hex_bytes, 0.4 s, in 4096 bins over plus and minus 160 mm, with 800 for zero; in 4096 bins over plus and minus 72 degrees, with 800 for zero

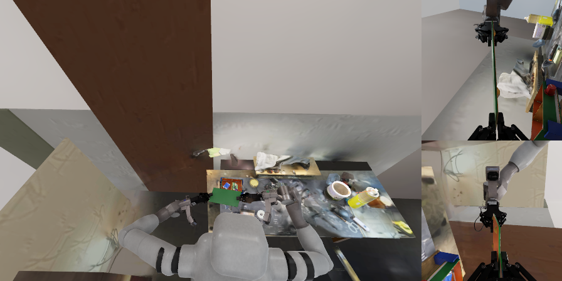R 149 952 373, -94 34 5, -33 -94 11, 5. L -5 1014 425, 93 -31 21, 34 94 -11, 3. Camera 1197, -1 76 65, 100 1 0

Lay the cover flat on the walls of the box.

8098077F1805800803B9180C8078008008077FCFFF
